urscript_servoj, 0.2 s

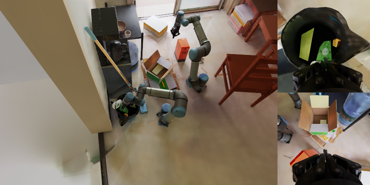R joints 67 -73 60 -66 -78 56, 585 -341 392, -9 27 -96, 98 20 -4, 0. L joints 125 -103 114 -117 -92 5, 300 672 296, 25 15 -96, -51 86 1, 0. Camera -453 1099 2271, 35 -30 -89, -64 -76 0
servoj([1.1768, -1.2664, 1.0540, -1.1601, -1.3604, 0.9735]) # right
rq_move(255) # right
servoj([2.1902, -1.8056, 1.9855, -2.0491, -1.6023, 0.0954]) # left
rq_move(255) # left

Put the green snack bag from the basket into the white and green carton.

servoj([2.1926, -1.8046, 1.9867, -2.0523, -1.6078, 0.0957]) # left
